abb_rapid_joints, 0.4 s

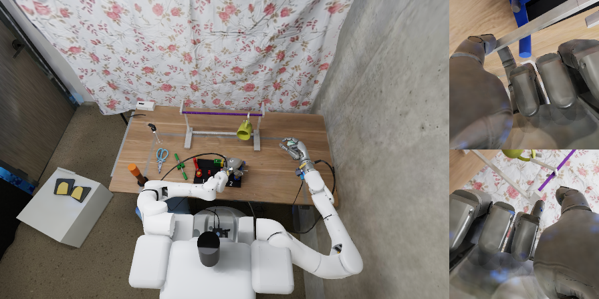R joints -113 -61 43 -124 48 0 0, 495 -316 353, 42 86 -29, -83 49 26, 21, tips -60 -145 235, -56 -174 235, -29 -143 139, -8 -144 135, 11 -149 126. L joints 13 31 88 -123 14 65 8, 444 -132 94, 4 -35 -94, 100 5 2, 2, tips -57 160 215, -58 172 217, -33 154 124, -12 156 120, 8 162 113. Camera -193 -43 1420, 51 2 -86, 5 -100 0
T_ROB_R: MoveAbsJ [-113.2,-61.1,42.9,-123.8,48.0,0.0,-0.2], vmax, fine, tool0;
T_ROB_R: g_MoveTo 21.0;
T_ROB_R: Set_thumb [-59.8,-145.2,235.1];
T_ROB_R: Set_index [-56.1,-173.5,234.9];
T_ROB_R: Set_middle [-28.9,-142.6,138.9];
T_ROB_R: Set_ring [-8.2,-143.6,134.6];
T_ROB_R: Set_little [11.4,-148.9,126.0];
T_ROB_L: MoveAbsJ [13.4,31.1,88.3,-122.9,13.7,65.4,8.1], vmax, fine, tool0;
T_ROB_L: g_MoveTo 2.3;
T_ROB_L: Set_thumb [-57.1,160.2,215.4];
T_ROB_L: Set_index [-57.6,171.7,217.0];
T_ROB_L: Set_middle [-33.0,153.5,123.6];
T_ROB_L: Set_ring [-11.8,156.0,119.8];
T_ROB_L: Set_little [8.1,161.5,112.5];

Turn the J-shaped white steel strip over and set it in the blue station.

T_ROB_R: MoveAbsJ [-114.8,-59.8,44.4,-126.0,49.8,-2.4,-0.7], vmax, fine, tool0;
T_ROB_R: g_MoveTo 24.0;
T_ROB_R: Set_thumb [-59.4,-145.9,234.8];
T_ROB_R: Set_index [-55.8,-172.8,234.7];
T_ROB_R: Set_ring [-8.3,-143.8,134.5];
T_ROB_L: MoveAbsJ [13.5,28.6,93.2,-118.8,17.5,66.0,11.7], vmax, fine, tool0;
T_ROB_L: g_MoveTo 0.0;
T_ROB_L: Set_thumb [-57.5,159.3,215.8];
T_ROB_L: Set_index [-57.8,172.2,217.2];
